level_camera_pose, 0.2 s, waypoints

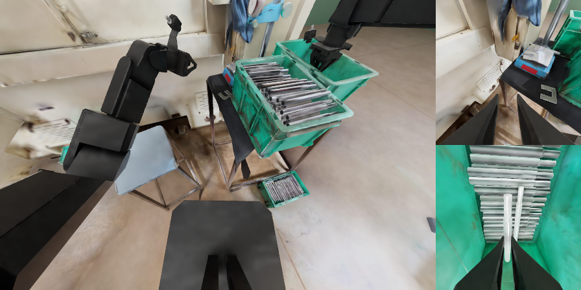R 355 255 454, 2 100 -5, 93 1 38, 11. L -100 245 498, 52 47 71, 81 0 -59, 30. Base. Camera 352, 0 86 50, 100 -1 0
R589564364502600495593501538011 L475561374552547571581500441030 B500500500

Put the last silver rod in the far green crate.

R590567364503600495592499538000 L475561374552547571580500441030
